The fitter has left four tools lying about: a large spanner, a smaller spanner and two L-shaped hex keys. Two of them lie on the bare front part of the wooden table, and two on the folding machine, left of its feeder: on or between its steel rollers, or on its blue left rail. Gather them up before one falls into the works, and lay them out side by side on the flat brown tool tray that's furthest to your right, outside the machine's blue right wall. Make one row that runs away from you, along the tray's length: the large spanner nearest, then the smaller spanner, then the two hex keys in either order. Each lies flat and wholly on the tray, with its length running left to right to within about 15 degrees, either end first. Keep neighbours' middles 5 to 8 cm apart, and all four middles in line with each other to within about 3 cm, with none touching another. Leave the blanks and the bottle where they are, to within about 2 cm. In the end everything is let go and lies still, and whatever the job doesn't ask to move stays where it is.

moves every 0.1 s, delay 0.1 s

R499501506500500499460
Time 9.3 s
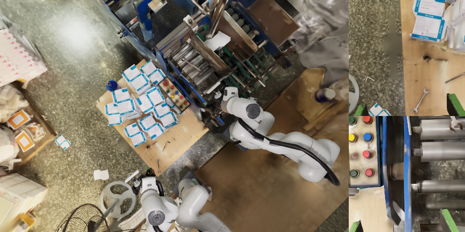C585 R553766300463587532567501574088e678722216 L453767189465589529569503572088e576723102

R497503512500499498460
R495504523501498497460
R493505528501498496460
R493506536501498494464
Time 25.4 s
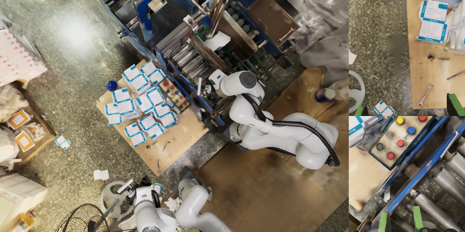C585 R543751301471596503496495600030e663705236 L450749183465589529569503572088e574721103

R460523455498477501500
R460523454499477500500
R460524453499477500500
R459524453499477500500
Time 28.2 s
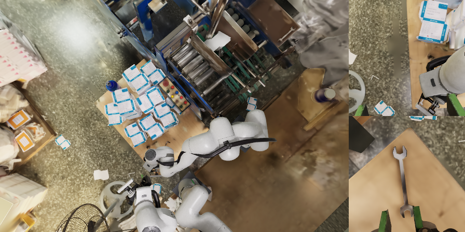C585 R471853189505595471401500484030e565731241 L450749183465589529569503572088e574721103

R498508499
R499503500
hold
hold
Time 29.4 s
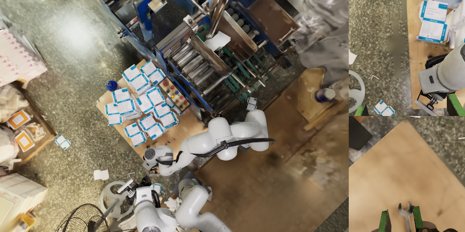C585 R469856192505596472401500484030e563733242 L450749183465589529569503572088e574721103

R493500525504497500500
R493499526505497500500
R493499523504498501500
R495501519503498501500
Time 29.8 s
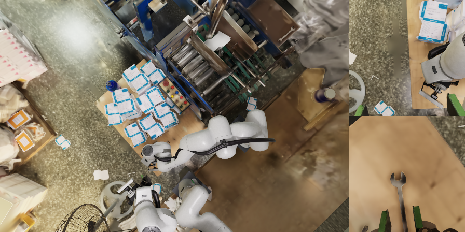C585 R466856202505597478402500481030e563734243 L450749183465589529569503572088e574721103

R496501514
R497500511
R498500505
hold
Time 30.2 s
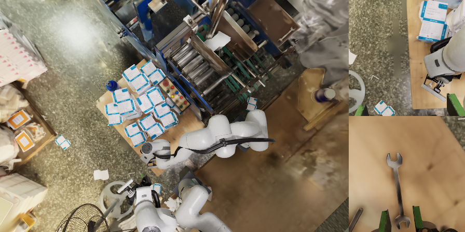C585 R464856207504598480402500479030e563734244 L450749183465589529569503572088e574721103

hold
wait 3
R501504495
R502508490
R503513486501501500500
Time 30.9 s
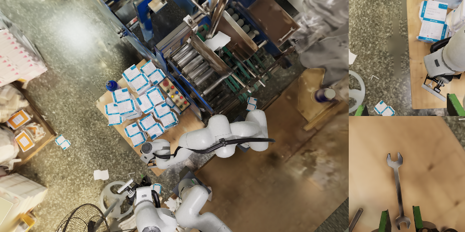C585 R465857206505598480402500479030e562734244 L450749183465589529569503572088e574721103

R502515486
R501514491
R500512496
R499508500
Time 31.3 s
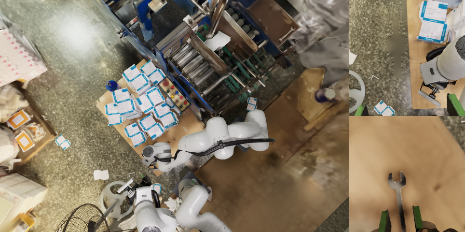C585 R466863201505598481402501480030e561737242 L450749183465589529569503572088e574721103

R499506499
R499503499500501500470
R500501499500501500470
R500501500500500500473
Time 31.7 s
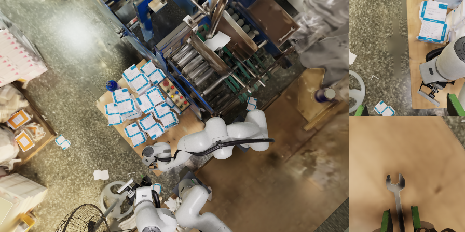C585 R466865201505598481402501480022e560739242 L450749183465589529569503572088e574721103

R501501500500500500483
R500501500500500500492
R500501500500500501494
R500497500500500501494
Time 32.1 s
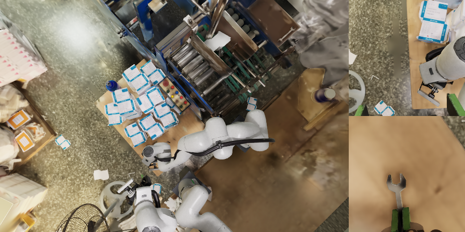C585 R466865201505598481402501480006e560738242 L450749183465589529569503572088e574721103

R501494501500500500494
R501486502
R500479503
R499474505
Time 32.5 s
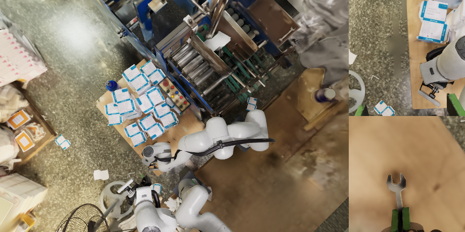C585 R466862201504598481402500480006e561737242 L450749183465589529569503572088e574721103

R500473506
R500476507
R501479506
R501490504
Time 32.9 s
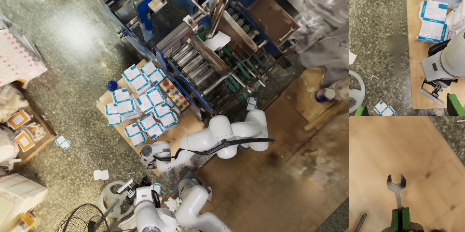C585 R465852204504598481402500480006e564732244 L450749183465589529569503572088e574721103

R501497501
hold
hold
hold
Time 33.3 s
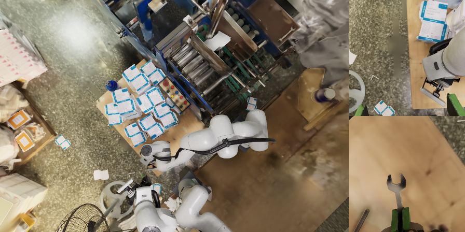C585 R465851204505598481402501480006e565731244 L450749183465589529569503572088e574721103

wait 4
R501490501
R502481502
R504468503
R505464503
R506456504500503500494
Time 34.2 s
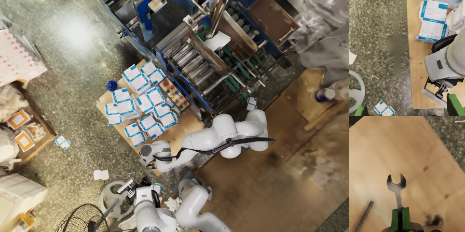C585 R466841205504598481402500480006e568726245 L450749183465589529569503572088e574721103

R507450506500506500494
R510442509500510500494
R512438511500512500494
R513438514500513500494
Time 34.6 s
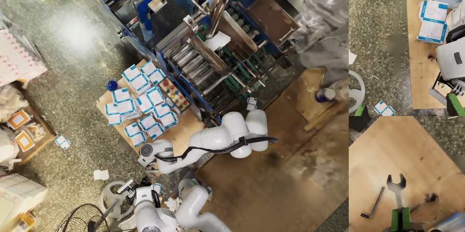C585 R468819208502598481400500491006e578716247 L450749183465589529569503572088e574721103

R514439515499513499494
R516442518499514499494
R517442519499515500494
R524447525500516500494
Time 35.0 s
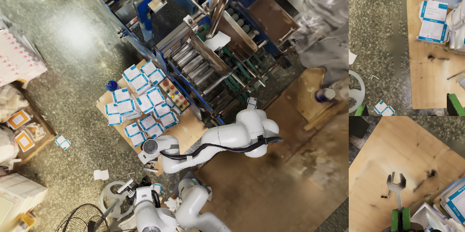C585 R474792216498598481401500512006e592707249 L450749183465589529569503572088e574721103

R530452529499517500494
R535460535499518500494
R537463536499518500494
R540468538500519500494
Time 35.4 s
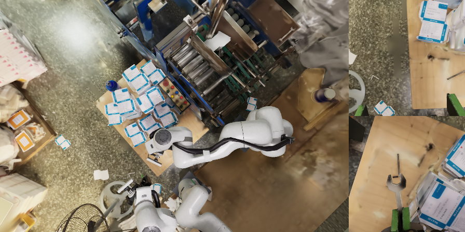C585 R486772230493598482407500537006e610699251 L450749183465589529569503572088e574721103

R540470539499519500494
R542474541499520500494
R542476541499520500494
R543478541499521500494
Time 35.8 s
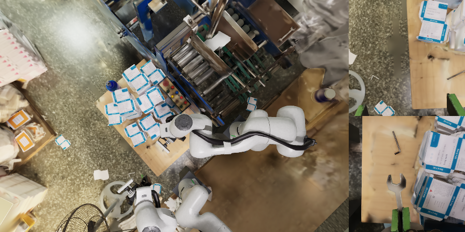C585 R502760247488598485422500563006e631697251 L450749183465589529569503572088e574721103

R544480542500521500494
R544482543500522501494
R544483544500522501494
R545484544500522500494
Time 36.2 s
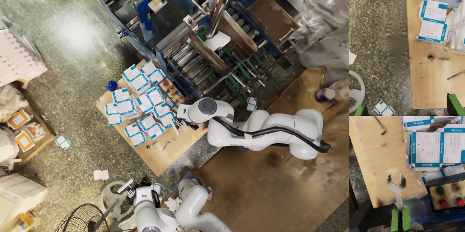C585 R521751266483598490447500585006e648699247 L450749183465589529569503572088e574721103

R545483544499523500494
R543483543499523500494
R544484543500523500494
R544485543500523500494
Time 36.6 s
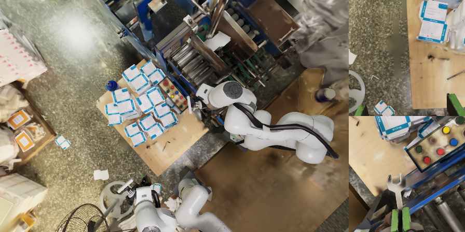C585 R539744286481598496480500598006e660703242 L450749183465589529569503572088e574721103

R544485543500523500494
R545486544499523500494
R544486544500523500494
R544487544500523501494
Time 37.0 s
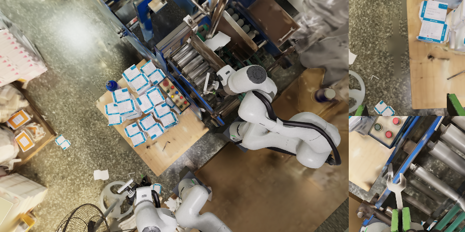C585 R558738305481598504516499599006e664706235 L450749183465589529569503572088e574721103

R545487544500524501494
R545489544499524500494
R545490544499523500494
R544491545499523500494
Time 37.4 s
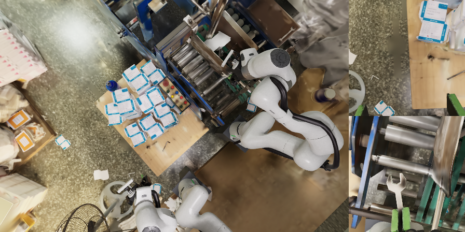C585 R578733324483598511550499586006e663706231 L450749183465589529569503572088e574721103

R545491546500523500494
R545493545500523500494
R544494545500523500494
R545496546500523501494
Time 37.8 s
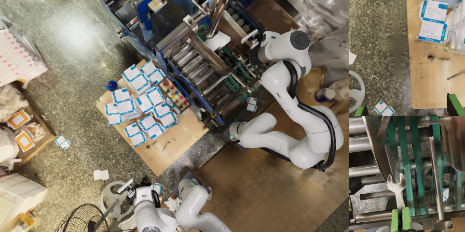C585 R597730343488598516578499563006e657704232 L450749183465589529569503572088e574721103

R545496547500522501494
R545499547499522501494
R545500546499522500494
R545503546500521500494
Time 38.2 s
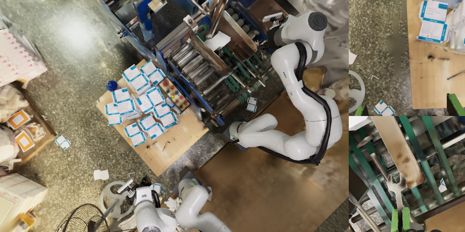C585 R617729362493598519594500533006e650700239 L450749183465589529569503572088e574721103

R545505546500521500494
R545510546500521500494
R544513547500520500494
R542518546500520501494
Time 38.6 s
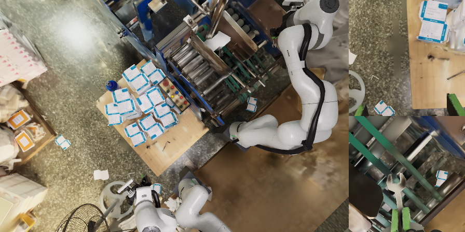C585 R637733381501598520600499501006e643698252 L450749183465589529569503572088e574721103

R543521544500519501494
R540526543500518501494
R539529542501518501494
R537535541501518501494
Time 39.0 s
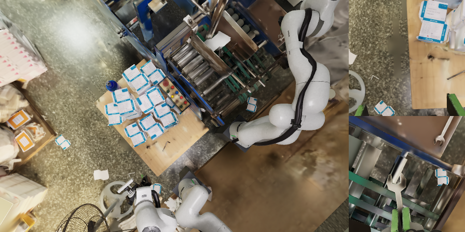C585 R655743399506598519596499472006e636699269 L450749183465589529569503572088e574721103

R535538539501517501494
R531542536500516500494
R531544535500515500494
R528545533501514501494
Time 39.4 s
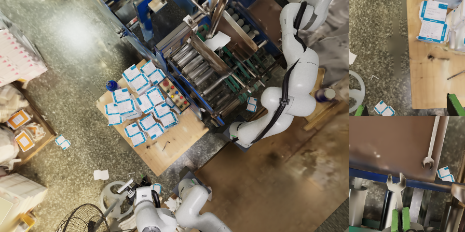C585 R670761414511598516586499449006e631704287 L450749183465589529569503572088e574721103

R528544532501513501494
R525541528501511500494
R521538527500510500494
R518535523501508500494
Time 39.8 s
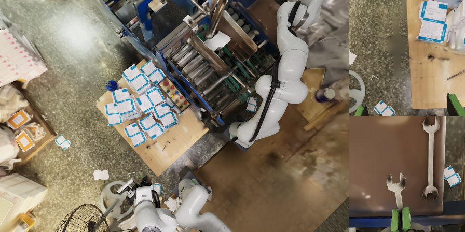C585 R682780425514598514575499433006e630714303 L450749183465589529569503572088e574721103

R517533521501507500494
R513529518501505501494
R511527516500503501494
R509524513
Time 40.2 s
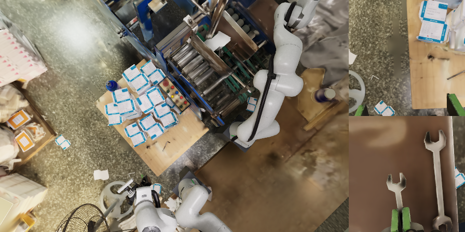C585 R689794433515598513568499427006e632723313 L450749183465589529569503572088e574721103

R506522510
R502517507
R501513505
R501509504
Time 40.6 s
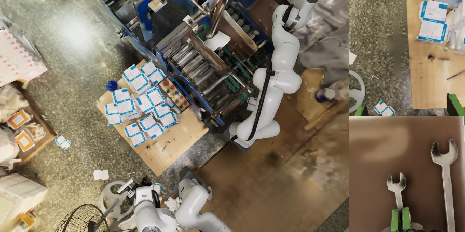C585 R692803435515598512567499426006e633728317 L450749183465589529569503572088e574721103

R500506504
R499503503501500500524
R499500503501500500524
R499499502501500500522
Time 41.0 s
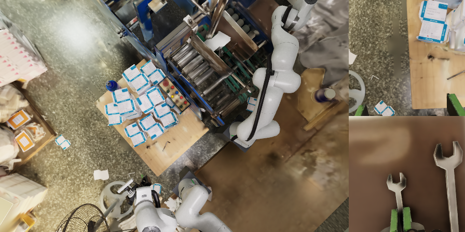C585 R692806436515598512567499426012e634729318 L450749183465589529569503572088e574721103

R498499501501500500513
R498500501501500500505
R498500501
hold
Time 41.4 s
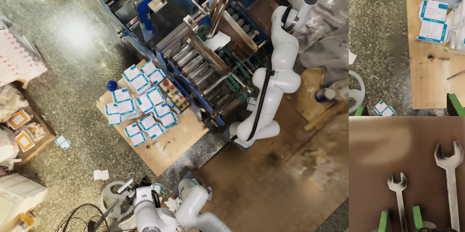C585 R692806436515598513567500426030e633729318 L450749183465589529569503572088e574721103

hold
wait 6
R499492499
R498485498
R493474494
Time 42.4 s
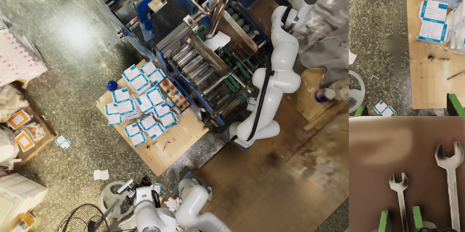C585 R691804436515598514567500426030e633728317 L450749183465589529569503572088e574721103

R490469491
R482463487499498500500
R476461484499496500500
R469455479500494499500
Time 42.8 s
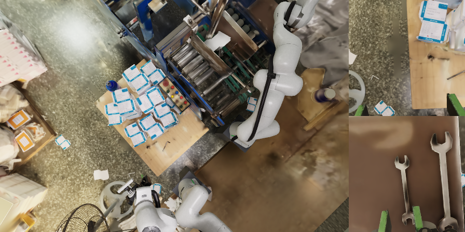C585 R686791433514598514569501428030e631722312 L450749183465589529569503572088e574721103

R466452477500492499500
R462452474500490499500
R463453474499489499500
R461455474500488499500
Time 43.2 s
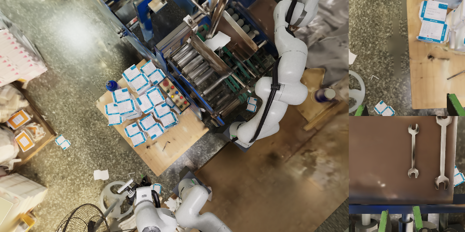C585 R671770425513598517578501438030e628710298 L450749183465589529569503572088e574721103

R460455474500488499500
R457460472500487499500
R455463471500487499500
R451469470501486499500
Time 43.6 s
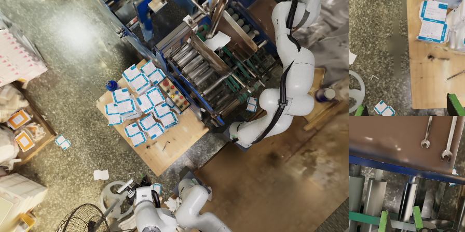C585 R653752414510598520589500454030e629702283 L450749183465589529569503572088e574721103

R450472468501485499500
R449477466501485499500
R449479466501485499500
R448484466501484499500
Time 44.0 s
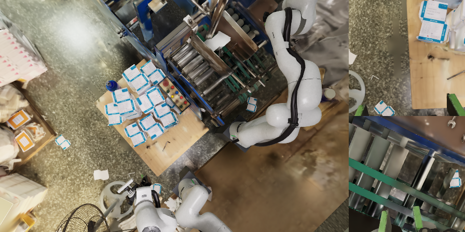C585 R631741401505597523597501475030e633698268 L450749183465589529569503572088e574721103

R447486466501484499500
R447490466501484499500
R446491465501484498500
R446494465501484499500
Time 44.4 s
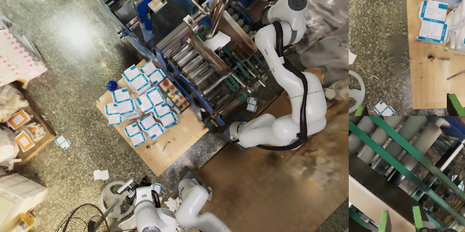C585 R607735387499597524600501500030e638697257 L450749183465589529569503572088e574721103

R446495465502484499500
R447498466502485500500
R446500466502485500500
R445503466501485500500
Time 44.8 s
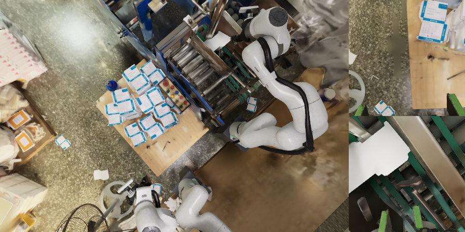C585 R584734372493597525597500524030e641697251 L450749183465589529569503572088e574721103

R445505467501485500500
R445509467501485500500
R446512468502486500500
R447518469502487500500
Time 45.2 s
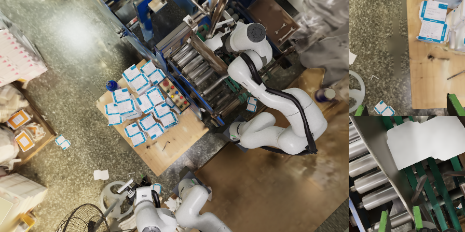C585 R560737357488596524589500546030e641697249 L450749183465589529569503572088e574721103

R449523470501487501500
R453533474501488501500
R455538478501489501500
R462548482501490500500
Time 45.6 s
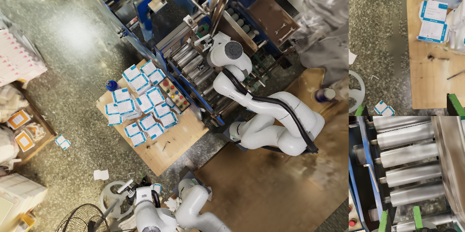C585 R539749345482596522579500562030e639697250 L450749183465589529569503572088e574721103

R468552485501491500500
R478554492501492501500
R483552495501493501500
R491545499501497501500
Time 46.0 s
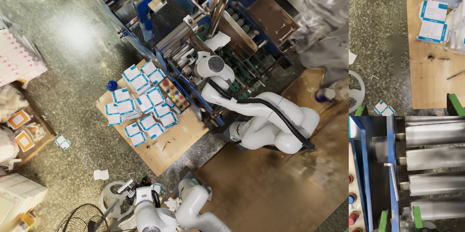C585 R527772339479596520570500572030e635697252 L450749183465589529569503572088e574721103

R493540499
R494532499
R495527499
R495518500
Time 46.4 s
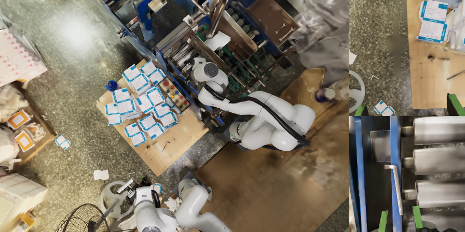C585 R524788339478596520569500573030e630697255 L450749183465589529569503572088e574721103

R497513500
R498505500
hold
R499498500
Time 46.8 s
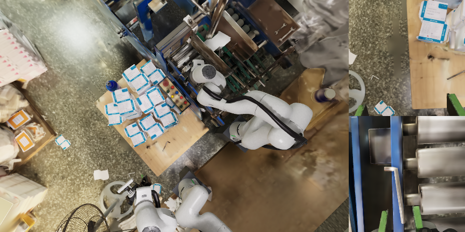C585 R523793339478596520569500573030e628697257 L450749183465589529569503572088e574721103

R500498500
R500498499
R501499500
hold
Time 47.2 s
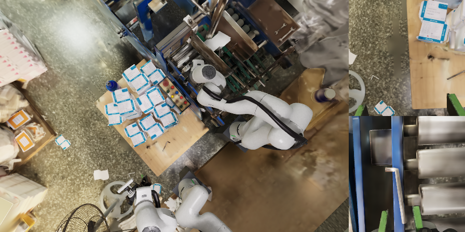C585 R523793339478595520569500573030e628697257 L450749183465589529569503572088e574721103

hold
hold
hold
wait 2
R496504504500500500485
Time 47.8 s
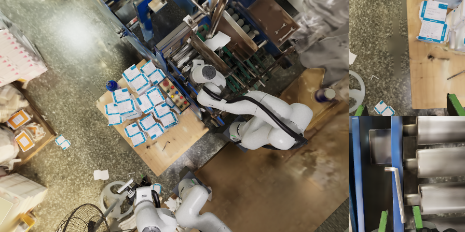C585 R523793339478595520569500573030e628697257 L450749183465589529569503572088e574721103

R492507508500500500485
R487512512500500500489
R486515512
R490514509
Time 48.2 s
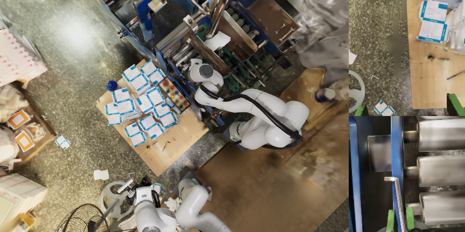C585 R520796341479596521569500573015e624697259 L450749183465589529569503572088e574721103

R494512506
R497508503
R497506502
R498503501500500500485
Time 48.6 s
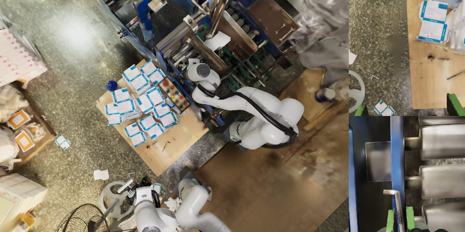C585 R518801344479596520569500573015e620698262 L450749183465589529569503572088e574721103

R499501501500500500485
R499500500500500501488
R499500500500500500495
R499500500500500500495
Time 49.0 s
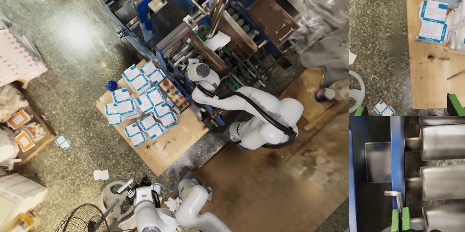C585 R518801344479596521569500573005e619698262 L450749183465589529569503572088e574721103

R499500500500500500495
R499496500
R500493500
R501486499
R503481497
